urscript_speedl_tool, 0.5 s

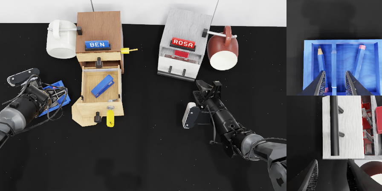R 166 820 380, -31 41 86, 14 -87 46, 34. L -301 846 352, -20 90 38, 89 1 46, 24. Camera 884, 0 92 40, 100 0 0

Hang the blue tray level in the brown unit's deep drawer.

speedl(in_tool([0.000, 0.000, 0.000, 0.00, 0.00, 0.00]), a=5) # right
rq_move(169) # right
speedl(in_tool([0.000, 0.001, 0.019, 0.00, 0.00, 0.00]), a=5) # left
rq_move(197) # left
